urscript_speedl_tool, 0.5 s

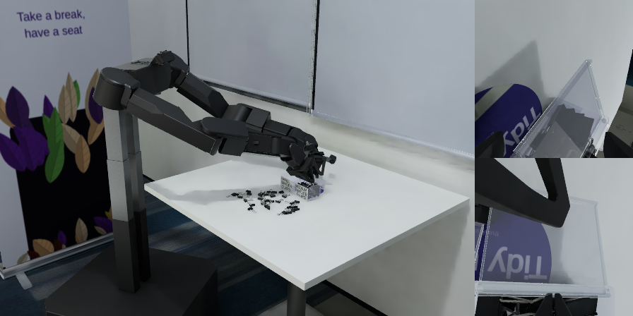R 284 742 1782, 60 79 14, 60 -32 -73, 1. L 319 754 1839, 18 55 -82, 22 -83 -51, 60. Camera 802, 0 34 94, 100 0 0

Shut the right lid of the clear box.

speedl(in_tool([0.009, 0.003, -0.013, -0.03, 0.03, -0.02]), a=5) # right
rq_move(252) # right
speedl(in_tool([0.001, 0.056, 0.007, 0.00, 0.00, 0.00]), a=5) # left
rq_move(101) # left
